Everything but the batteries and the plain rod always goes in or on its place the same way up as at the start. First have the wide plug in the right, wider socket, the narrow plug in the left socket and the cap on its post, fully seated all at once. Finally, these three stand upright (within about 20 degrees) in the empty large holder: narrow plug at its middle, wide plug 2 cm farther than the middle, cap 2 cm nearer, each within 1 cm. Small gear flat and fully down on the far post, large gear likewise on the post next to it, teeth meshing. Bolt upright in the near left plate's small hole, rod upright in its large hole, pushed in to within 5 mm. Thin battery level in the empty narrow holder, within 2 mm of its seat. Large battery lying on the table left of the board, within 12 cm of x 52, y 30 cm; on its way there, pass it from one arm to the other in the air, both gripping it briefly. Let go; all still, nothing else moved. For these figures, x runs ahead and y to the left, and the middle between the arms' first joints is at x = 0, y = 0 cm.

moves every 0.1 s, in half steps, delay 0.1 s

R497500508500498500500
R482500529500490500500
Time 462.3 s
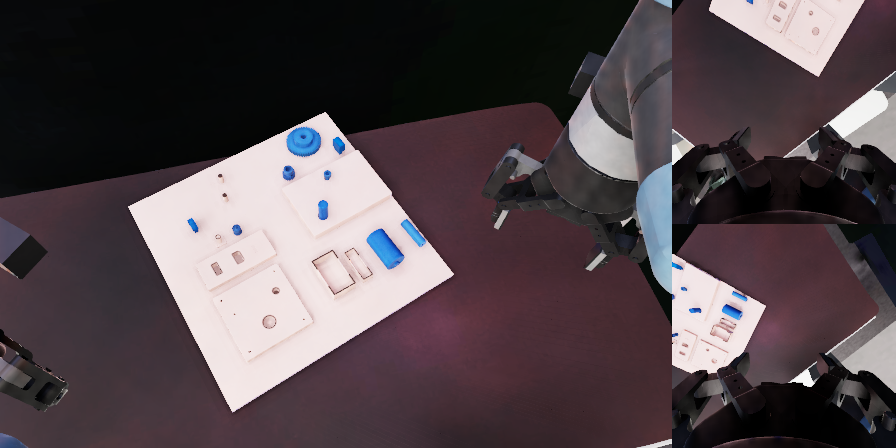C561 R547616310500600499587499452085 L425618279501600497587498451085

R462504562500478500500
R429512603500462500500
R390524639500448500500
R345544670500434500500
R295570687500424500500
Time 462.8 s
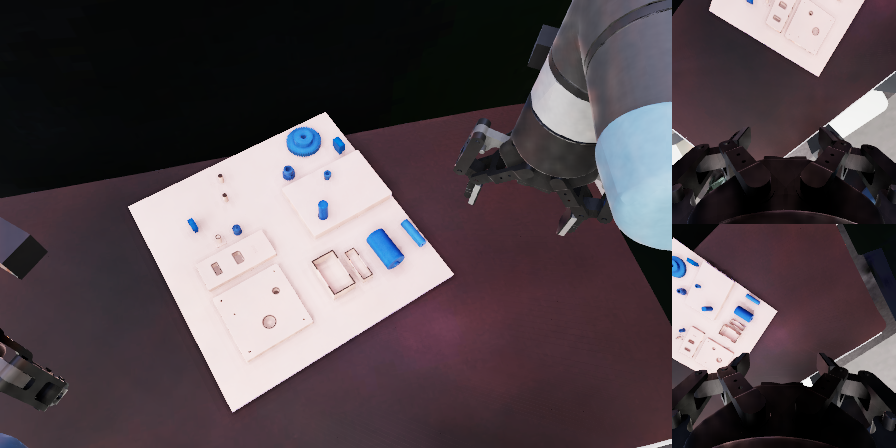C561 R540617321501600499593499464085 L425618279501600497587498451085

R326564647500440500500
R287590642500434500500
R337574597500452500500
R289602598500442500500
R242634590500434500500
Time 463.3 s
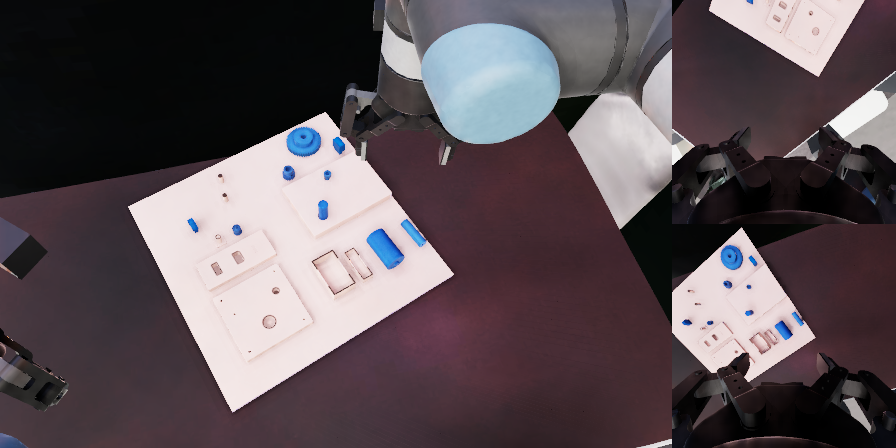C561 R513627344501600500600499496085 L425618279501600497587498451085

R283616568500446500500
R245646551500440500500
R310612530498456501500
R281638512498450501500
R265654495498448501500
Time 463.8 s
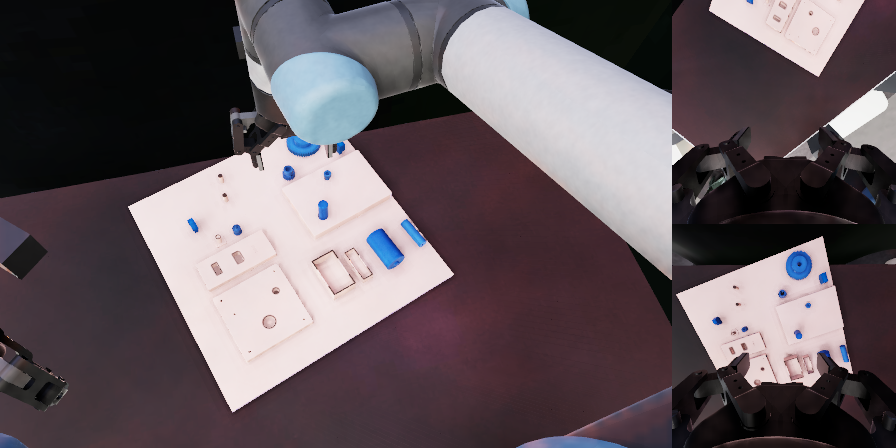C561 R479644354501600500597499525085 L425618279501600497587498451085

R308628489500458500500
R306636475500458500500
R329626467500462500500
R359606467500468500500
R401578473500478500500
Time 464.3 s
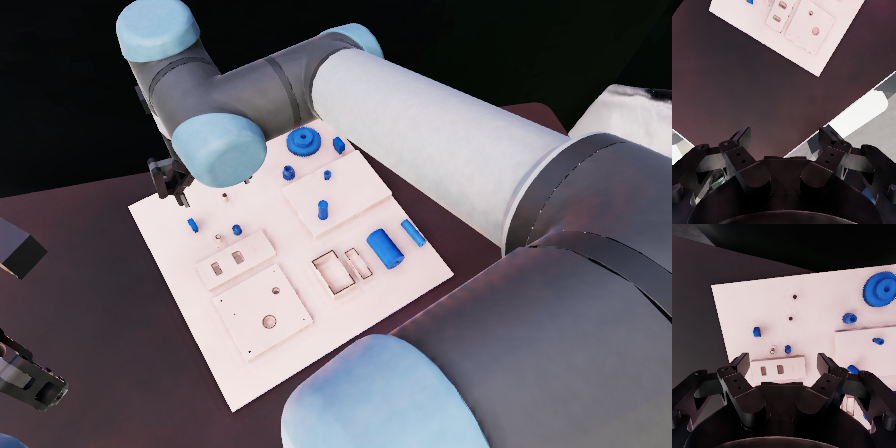C561 R450664353500600500589500546085 L425618279501600497587498451085

R440550482500486500500
R468530488498492501500
R484516494
R493510494
R497508497
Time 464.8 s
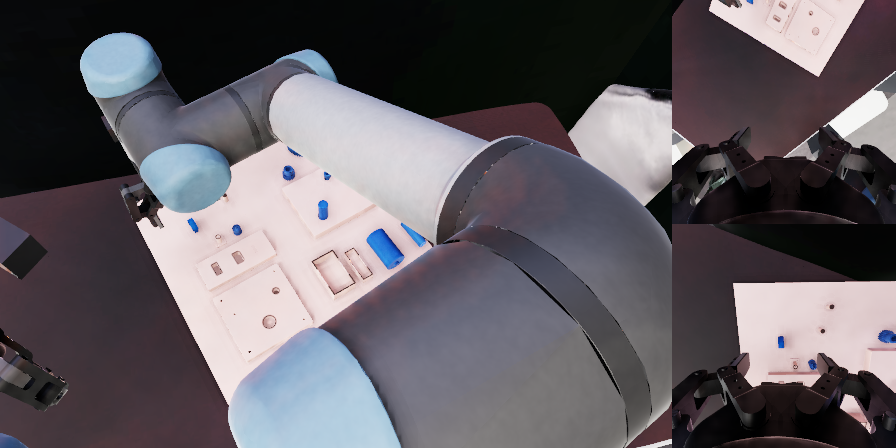C561 R440671351500600500585500553085 L425618279501600497587498451085

R498506496
R498506496
R498506496
R498506496
R498506496
R498506496
R499504498
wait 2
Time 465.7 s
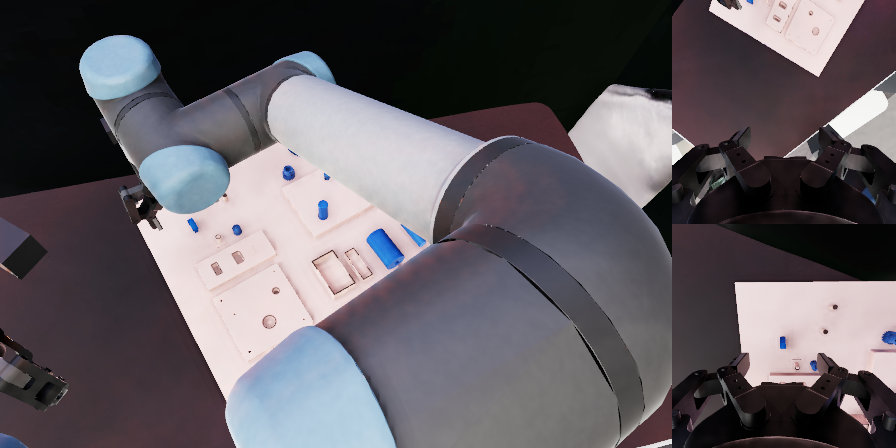C561 R440672350500600500585500553085 L425618279501600497587498451085

hold
hold
R500506500502498499460
R499512503502496499460
R499518503502494499460
R499522503500492500490
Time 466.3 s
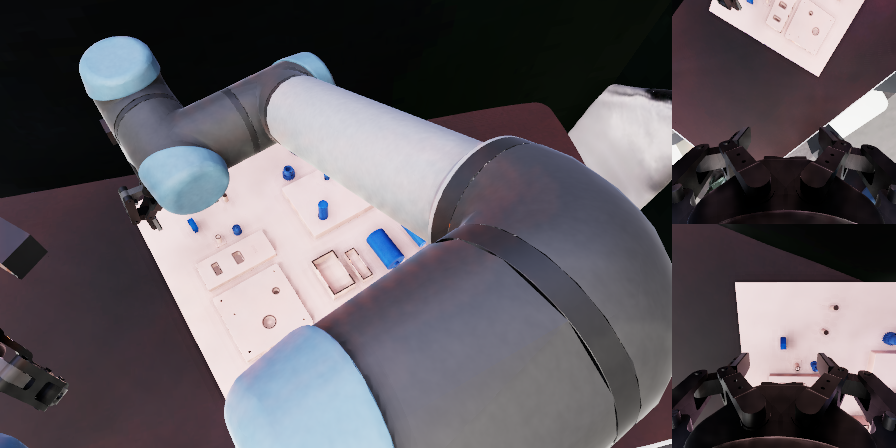C561 R439672350500600500584500554081 L425618279501600497587498451085

R498522501500494500460
R500522500499494498463
R500522500499494498477
R500520500499494498479
R500516500500496500485
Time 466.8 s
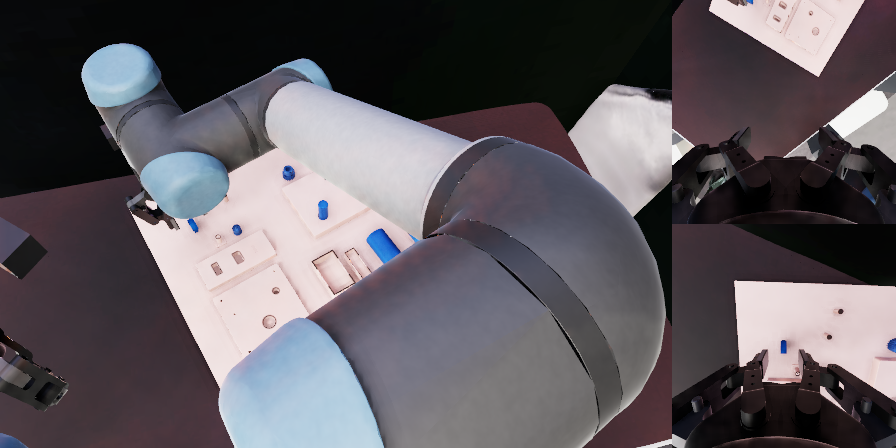C561 R439675351500600500582500557035 L425618279501600497587498451085

R499514503500496500495
R499512503
R501514502
R501512502
R501512502
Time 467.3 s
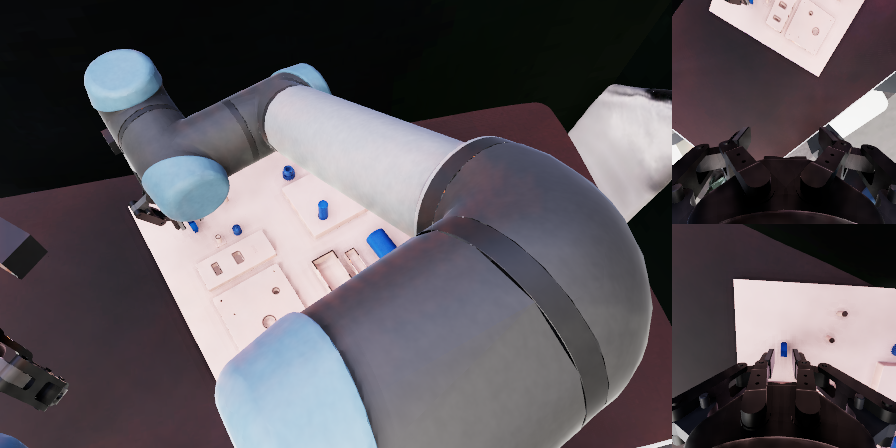C561 R439677351500600500581500558024 L425618279501600497587498451085

R501510502
R501510502
R501510502
R501510502
R501510502
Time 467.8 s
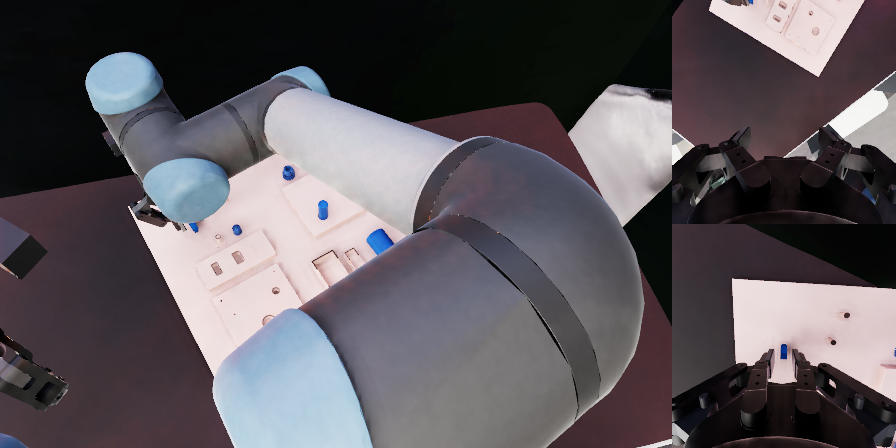C561 R439678351500600500581500558024 L425618279501600497587498451085

R501510502
R501508502
R501508502
R501508502
R501508502
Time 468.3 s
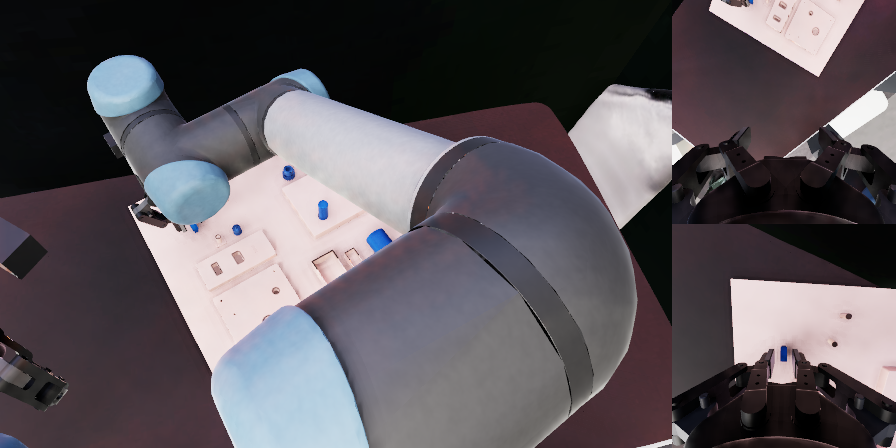C561 R439679351500600500581500558024 L425618279501600497587498451085

R501508502
R500506500
hold
hold
R502500499
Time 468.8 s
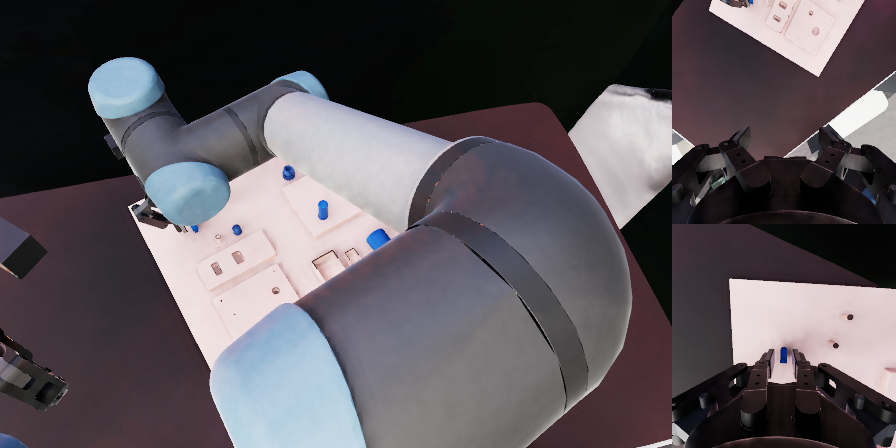C561 R438680351500600500581500558024 L425618279501600497587498451085

hold
R502500499500502500476
R502500499500502500476
R502500499500502500476
hold
R502500499500500500485
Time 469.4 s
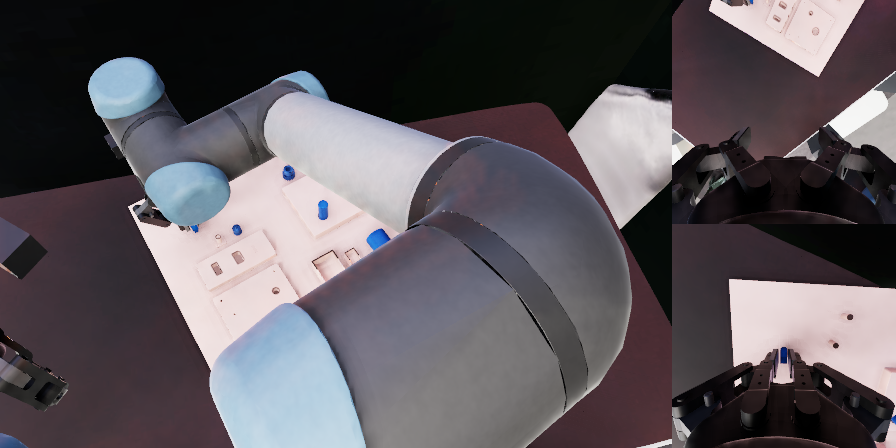C561 R438680351500600500581500558012 L425618279501600497587498451085

R502500499500500500492
R502498499500500500492
R502498499500500500492
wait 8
R501488502
R501476502
R499474503
R499476503
R497482503
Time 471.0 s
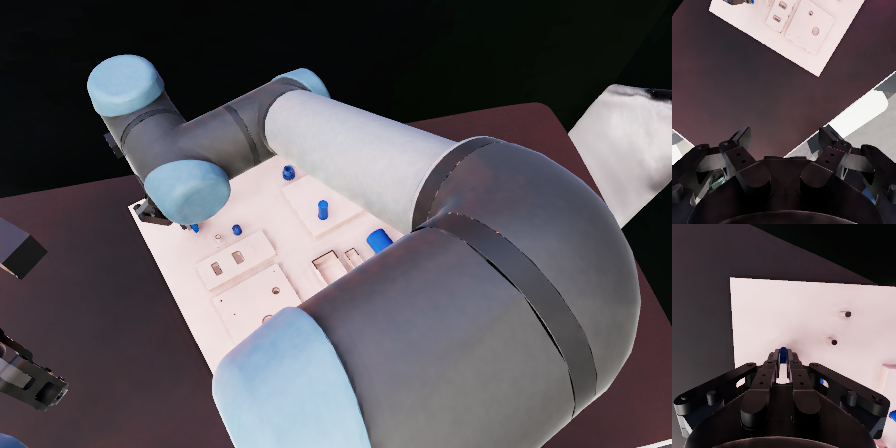C561 R439678351500600499581500558009 L425618279501600497587498451085

R497488503
R497492503
R497494503
R497494503
R497496503
R497496503
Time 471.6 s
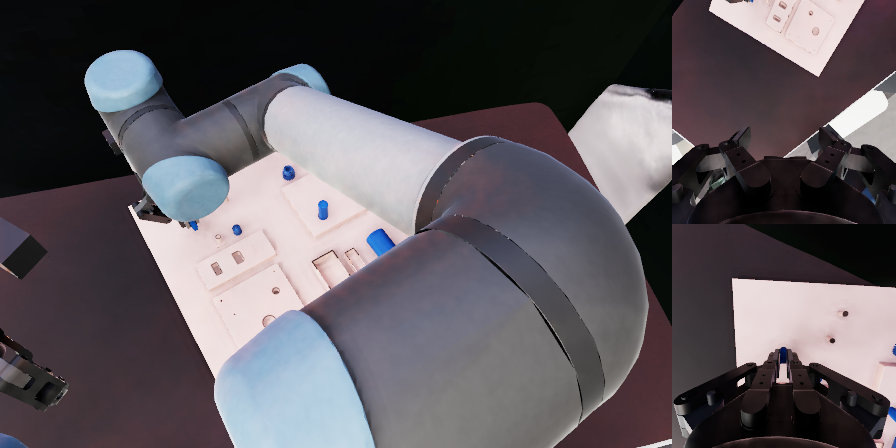C561 R439677351500600499581500558009 L425618279501600497587498451085

R499498503
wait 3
R513496479
R544492426500506500492
R578490373500510500492
R588494355500512500492
R572496379500510500492
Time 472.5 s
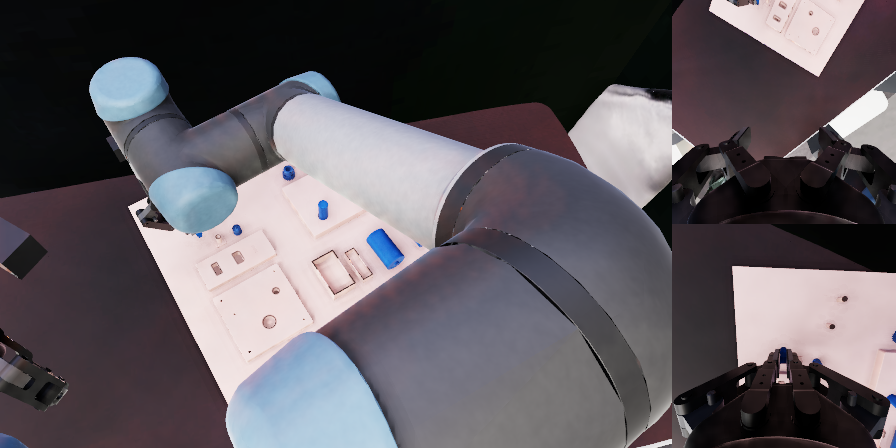C561 R444675342500600500583500556009 L425618279501600497587498451085

R549500418500506500492
R529502451
R515504474
R506504484
R502504490
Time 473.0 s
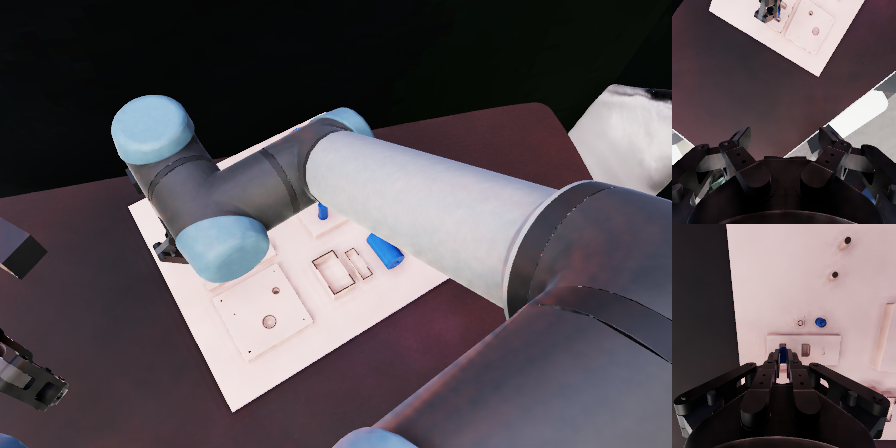C561 R450675333500600500584500554009 L425618279501600497587498451085

R501504493
R501506493
R502506495
R500504496
R500504496
R500504496
R500504496
R500504496
R501502497
R499502498
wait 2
R499504498
R499508498
R499508498
R500510500
R500512500
R500514500
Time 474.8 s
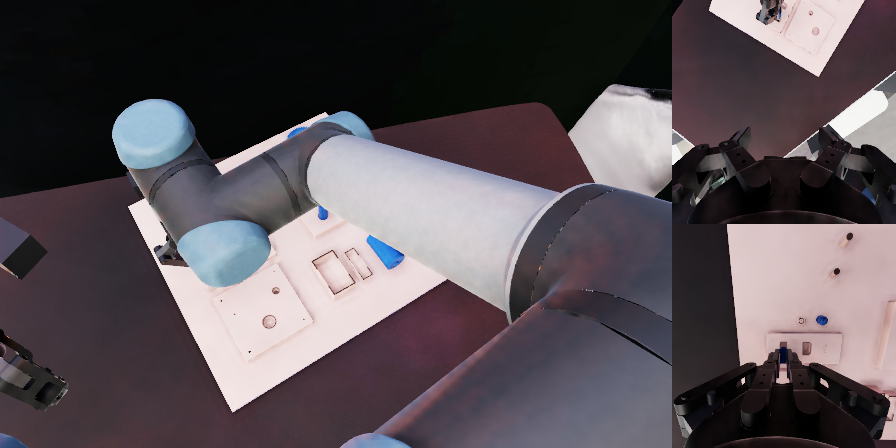C561 R450675332500600500584500554009 L425618279501600497587498451085

R500514500
R500516500
R500516500
R500514500
R500512500
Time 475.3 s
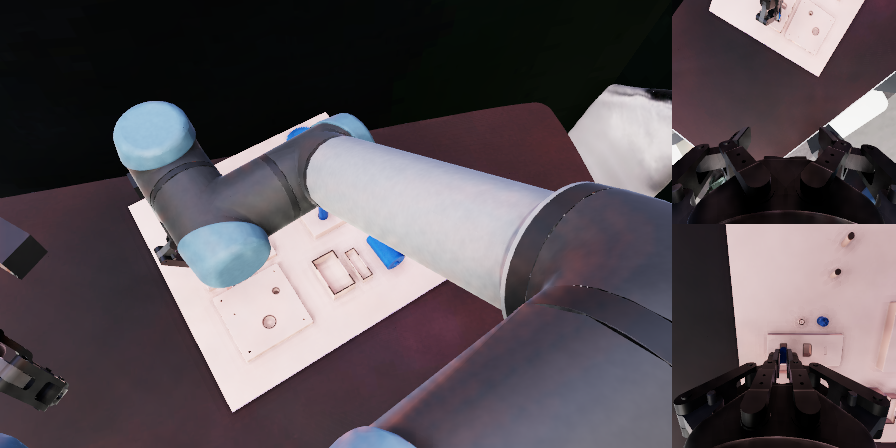C561 R450676333500600500584500554009 L425618279501600497587498451085

R500512500
R500512500
R500510500
R500508500
R500508500
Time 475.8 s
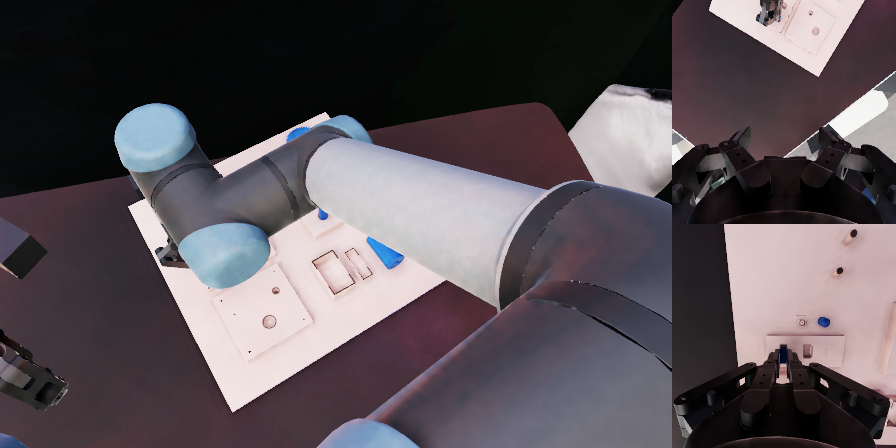C561 R450677333500600500584500554009 L425618279501600497587498451085

R500508500
R500506500
R500506500
R500506500
R500506500
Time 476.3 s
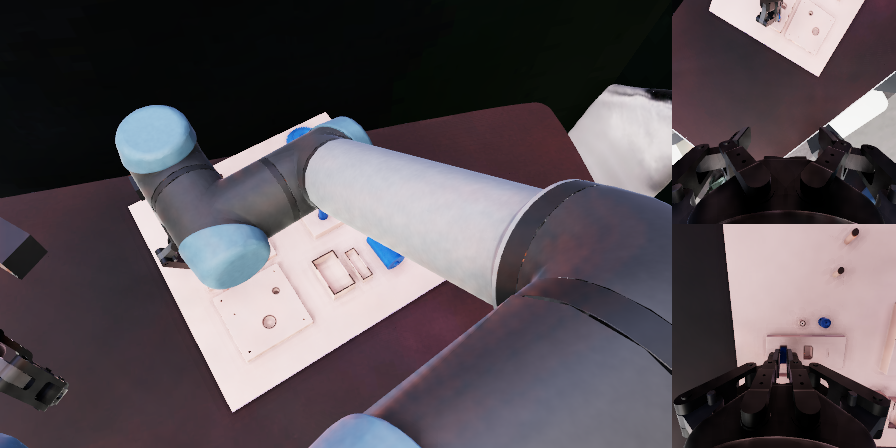C561 R450678333500600500584500554009 L425618279501600497587498451085

R500506500
R500504500
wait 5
R500502500
R499504498
R499504498
R499506498
R502506499
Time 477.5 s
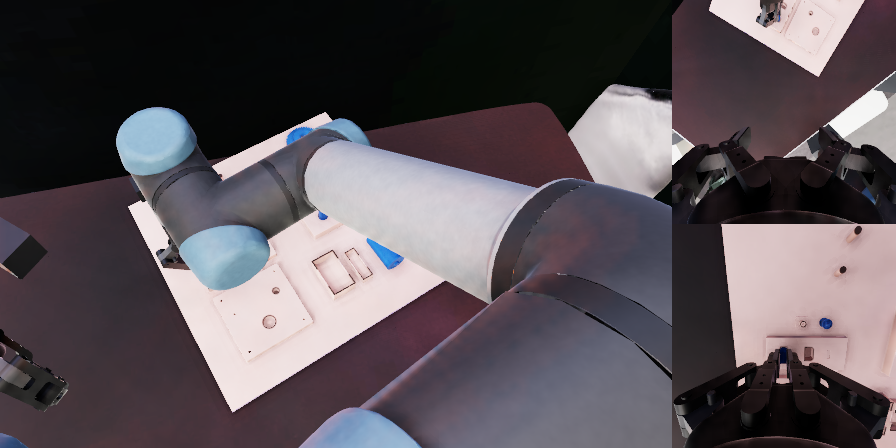C561 R450679333500600500584500554009 L425618279501600497587498451085

R502506499
R502506499
R502508499
R502508499
R502508499
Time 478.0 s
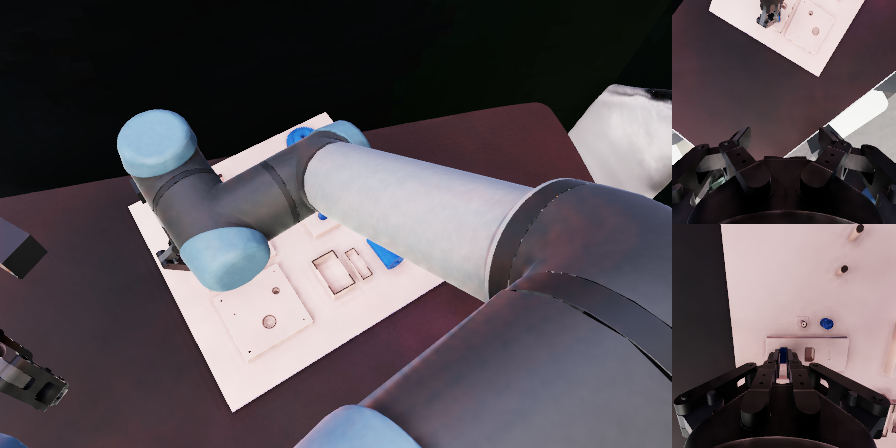C561 R450680333500600500584500554009 L425618279501600497587498451085

R502506499
R502504499
hold
R502502499
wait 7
R502502499499500498514
R502502499499500498512
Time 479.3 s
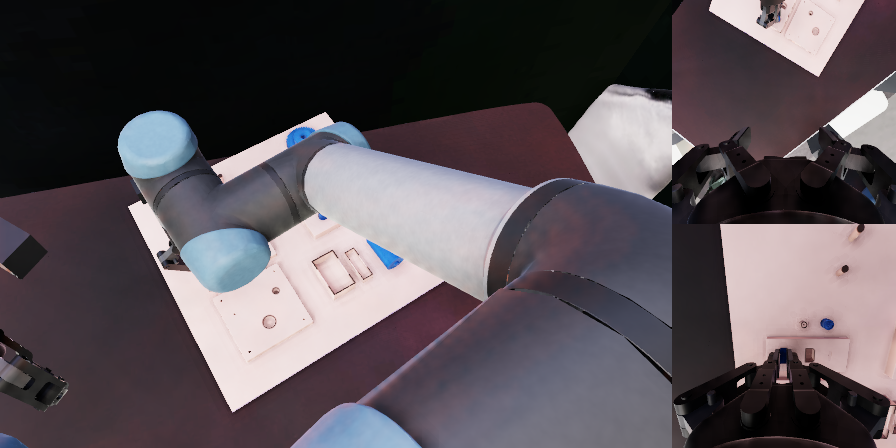C561 R450680333500600500584500554009 L425618279501600497587498451085

R502502499500500500512
R502502499500500500512
R502502499500500500508
hold
hold
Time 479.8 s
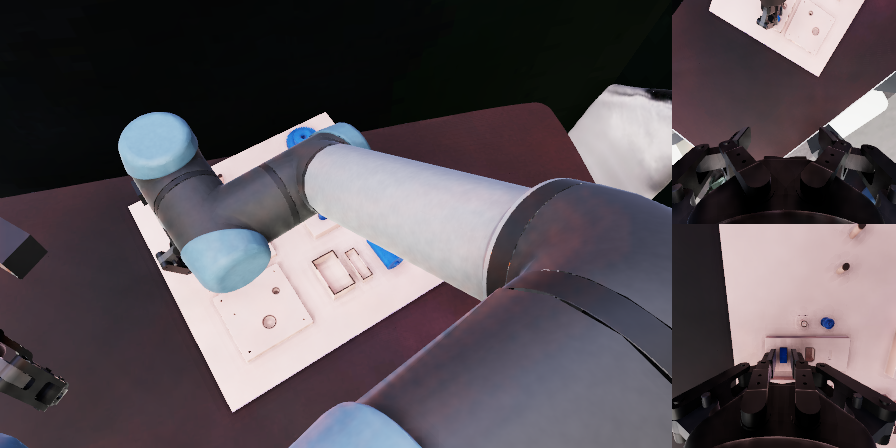C561 R450681333500600500584500554021 L425618279501600497587498451085

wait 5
R498486501
R498474501
R500470500
R498462501500500500506
R499460503500500500506
R497468503500500500506
R497474503501500502506
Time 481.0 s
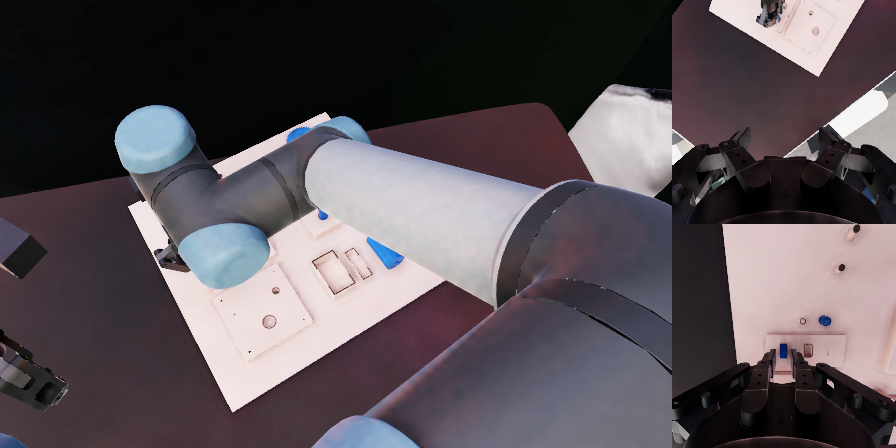C561 R450678332500600499584500554022 L425618279501600497587498451085

R497482503
R497486503
R497488503
R497490503
R499492503
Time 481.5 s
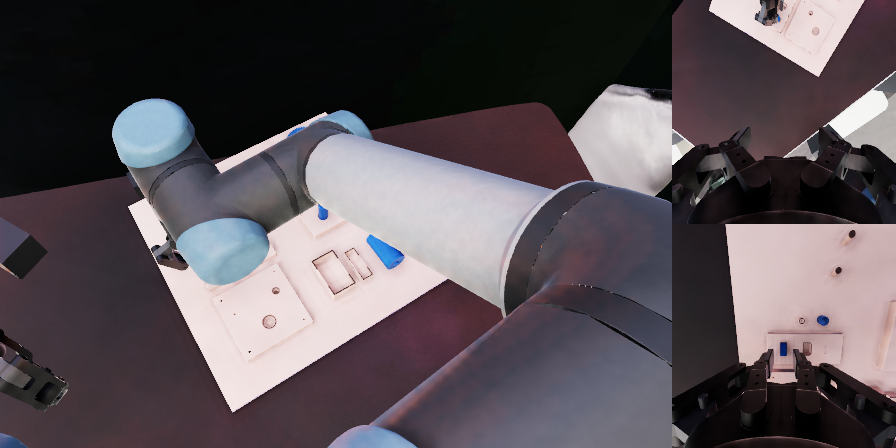C561 R450676332500600499584500554026 L425618279501600497587498451085

R499494503
hold
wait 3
R514500527
R554498599499498498500
R616498694499494498500
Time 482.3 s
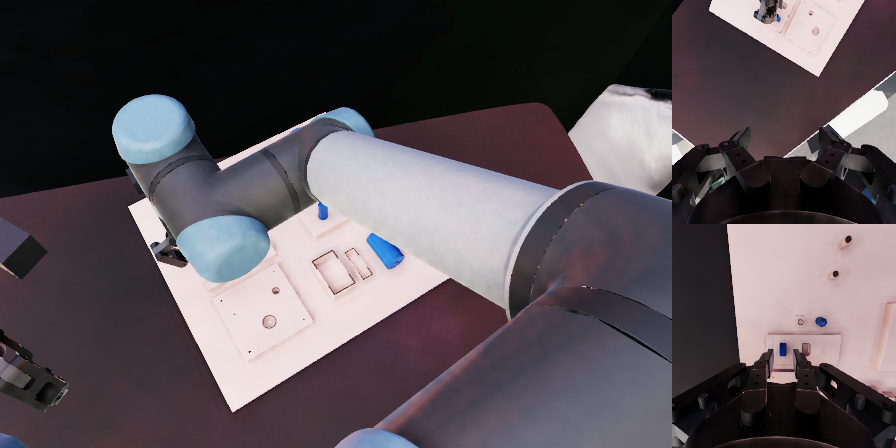C561 R451674334499600500584501554026 L425618279501600497587498451085

R610500679
R672500742499492498500
R640504683500494500500
R692504718500492500500
R653506663500494500500
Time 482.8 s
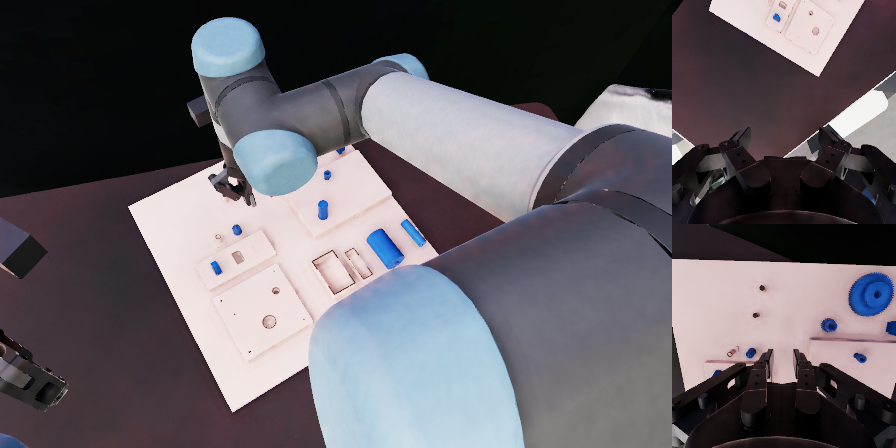C561 R469673362500600500583500556026 L425618279501600497587498451085

R682506674499494498500
R666506646499494498500
R629508606
R586508567
R550510535
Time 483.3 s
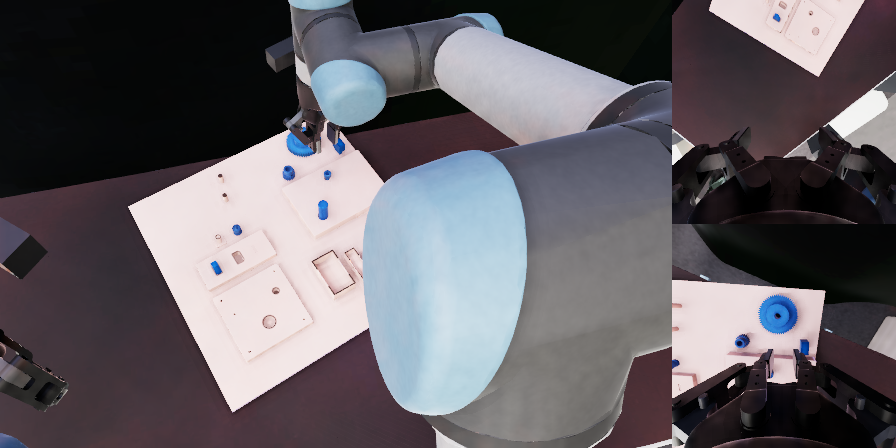C561 R493673386500600501581500559026 L425618279501600497587498451085

R524510516
R511510506
R505510502
R503508501
R502508499
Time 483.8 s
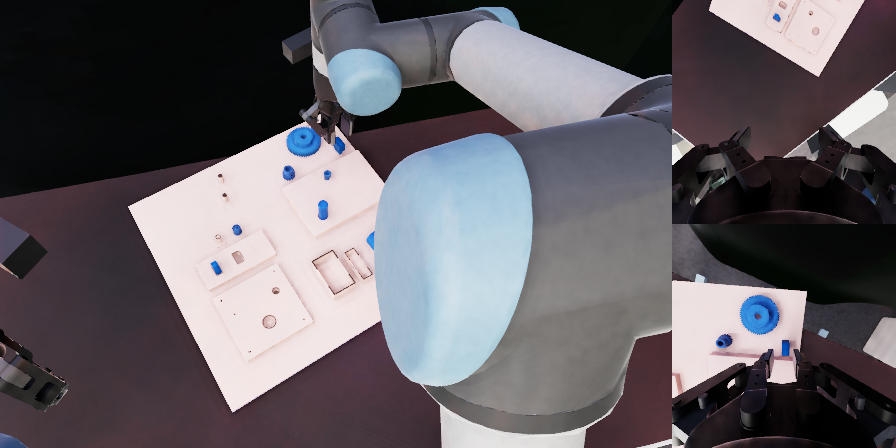C561 R497673390500600501580500559026 L425618279501600497587498451085

R502506499
R502504499
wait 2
R500508500
R498512501
R499514503
R499516503500502500500
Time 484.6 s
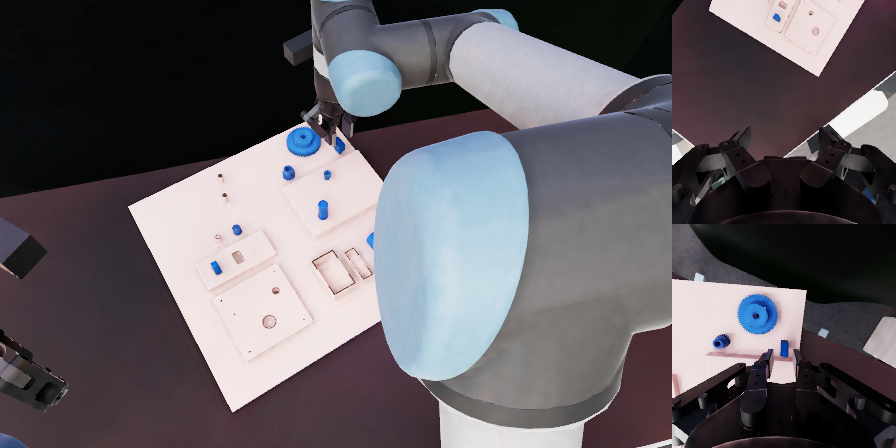C561 R497674390500600500580500559026 L425618279501600497587498451085

R499514503
R499512503
R499512503
R499512503
R499512503
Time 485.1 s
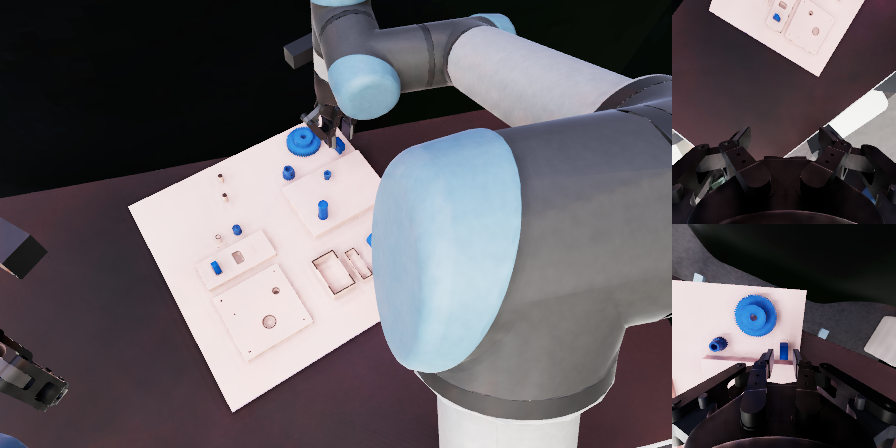C561 R497676390500600500581500559026 L425618279501600497587498451085

R498510501
R498508501
R498508501
R498508501
R498508501
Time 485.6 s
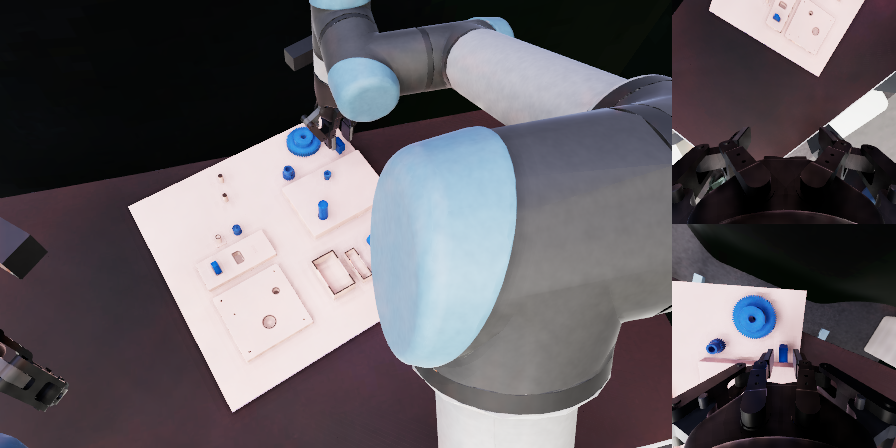C561 R497678391500600500581500559026 L425618279501600497587498451085

R498508501
R498508501
R498508501
R498508501
R498508501
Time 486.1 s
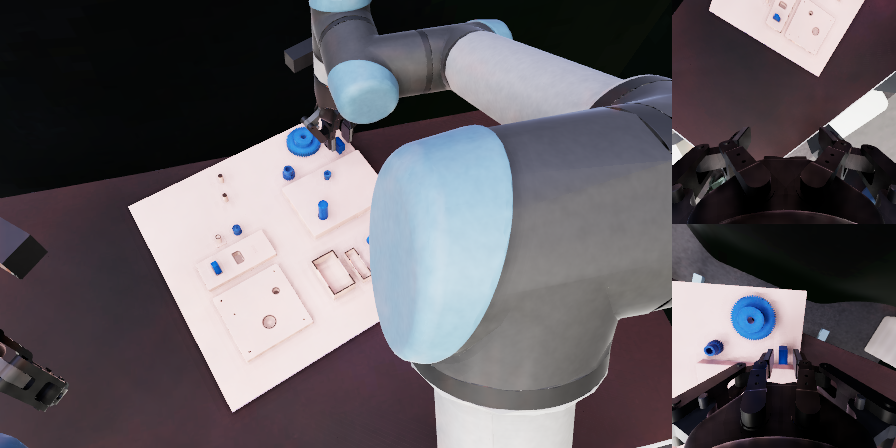C561 R497679391500600500581500559026 L425618279501600497587498451085

R498506501
R498506501
hold
hold
R498500501
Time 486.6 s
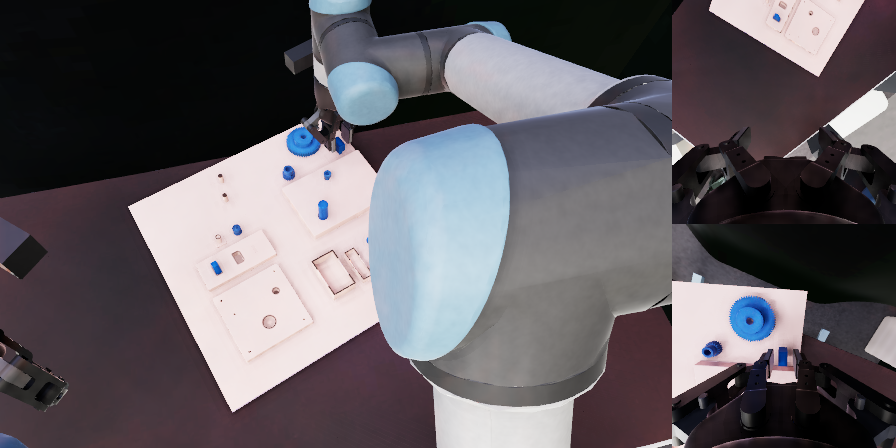C561 R497680391500600500581500559026 L425618279501600497587498451085

R497498499
R497498499500500500474
R497498499500500500474
R500498500500500500474
R498498501
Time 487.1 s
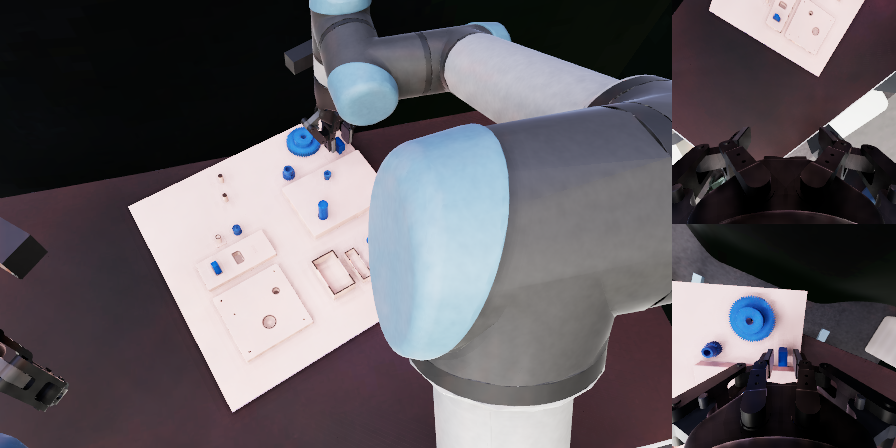C561 R497680391500600500581500559022 L425618279501600497587498451085

R498498501500500500483
R498498501500500500489
R497498499500500500489
R499498498500500500489
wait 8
R500486500
R498474501
R498464501
R498456501
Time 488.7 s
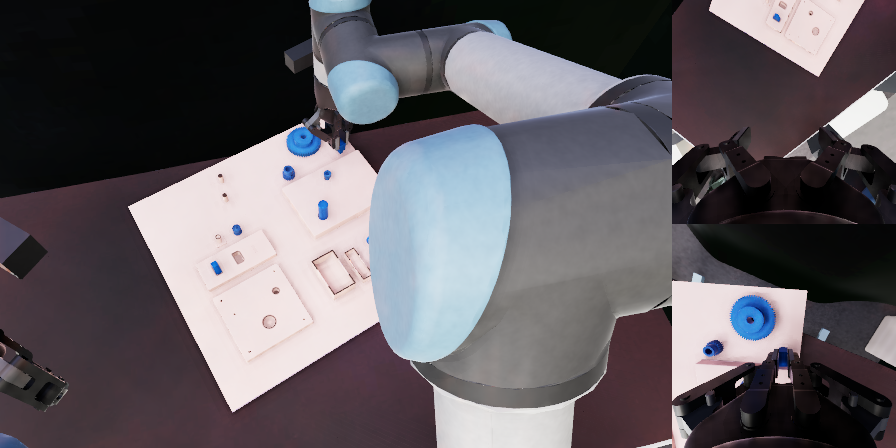C561 R497679391500600500581500559011 L425618279501600497587498451085

R499464503
R499472503
R497482503
R497488503
R498492505
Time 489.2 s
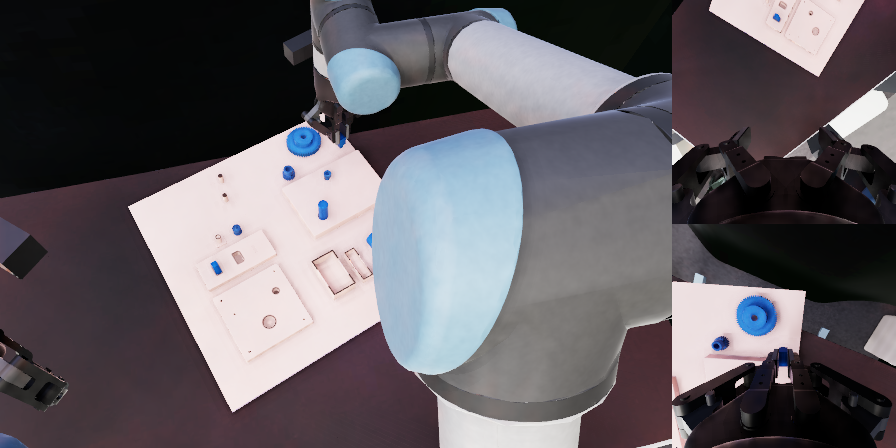C561 R497675390500600499581500559011 L425618279501600497587498451085

R498494505
R498494505
R500496504
R500496504
R499496503
R499496503
R499496503
R499496503
R499496503
R499498503
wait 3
R476498480
R421494423500504500490
R356488342500506500490
R366490351500506500490
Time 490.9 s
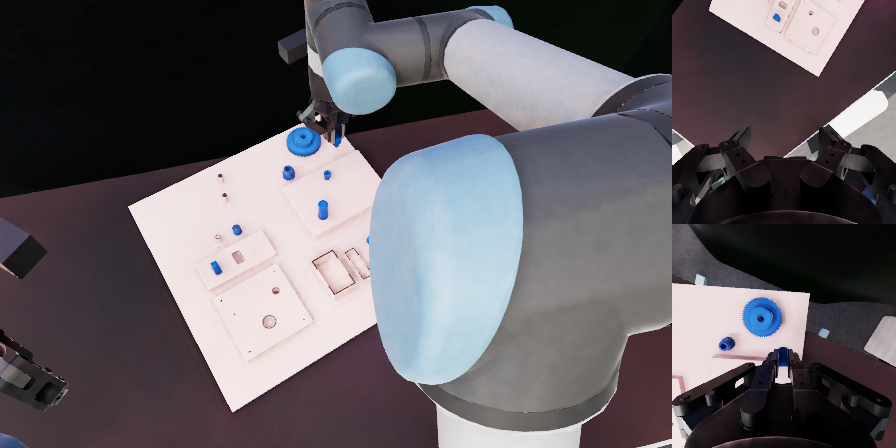C561 R493673388500600500581500558011 L425618279501600497587498451085

R330490284500508500490
R373494328
R359494280500508500490
R368496261500508500490
R398498304
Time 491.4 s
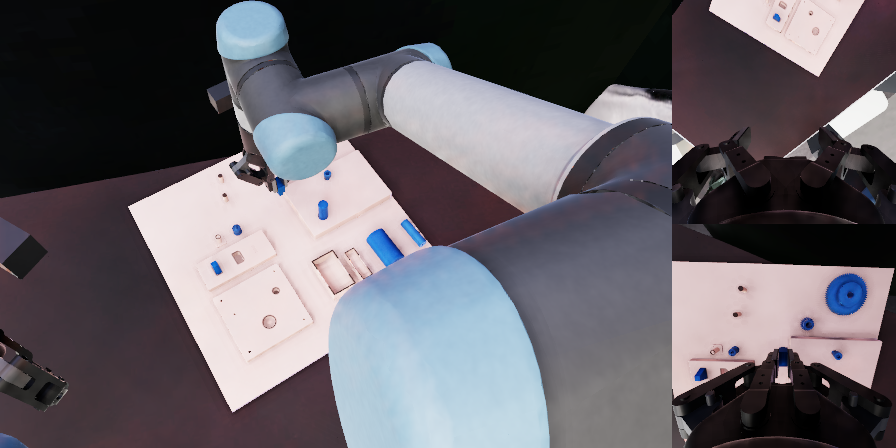C561 R471671361500600500583500555011 L425618279501600497587498451085

R422500331
R454502389
R474502430
R488504462
R495504478
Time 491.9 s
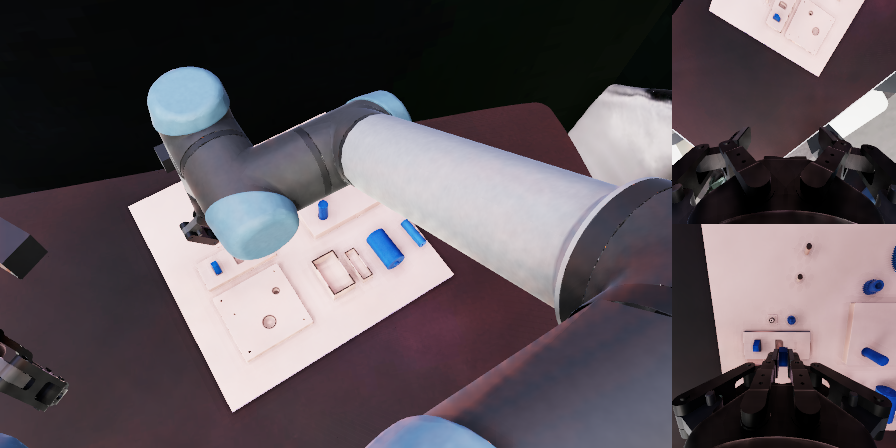C561 R459670338500600501584500554011 L425618279501600497587498451085

R500504489
R501504493
R502504495
R502504495
R503504497
R503504497
R501504497
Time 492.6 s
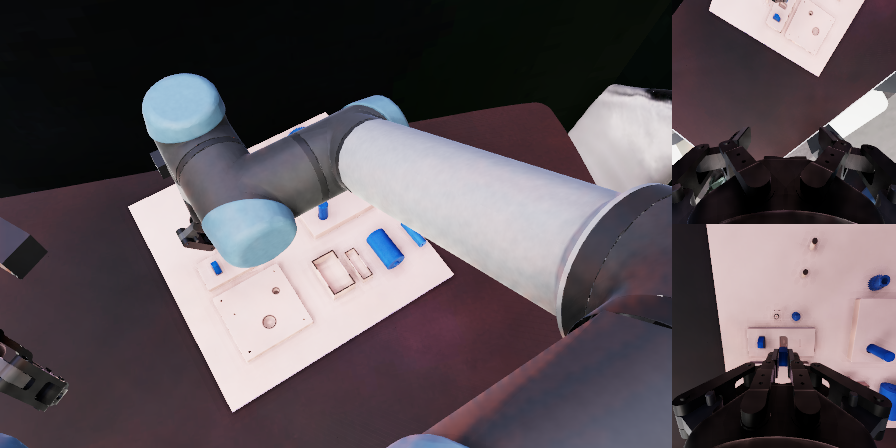C561 R459670336500600500584500553011 L425618279501600497587498451085

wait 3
R500508500
R501514502
R499514503
R499518503
R499520503
R499522503
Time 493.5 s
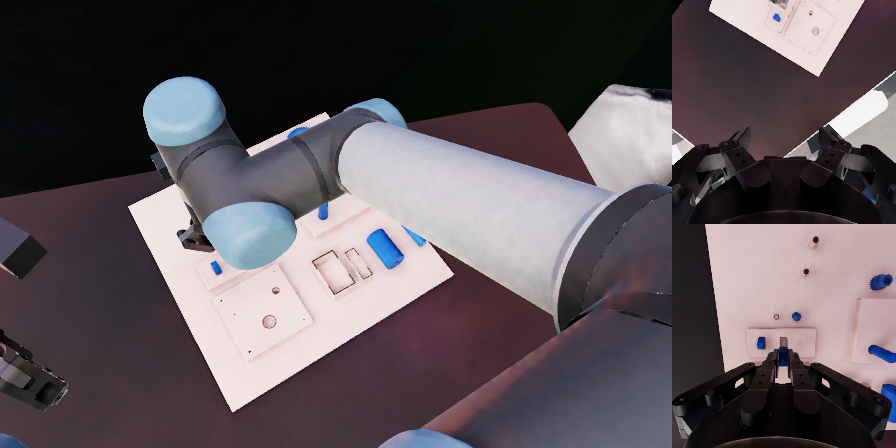C561 R459672336500600501585500553011 L425618279501600497587498451085

R499522503
R499522503
R499520503
R499520503
R501516502
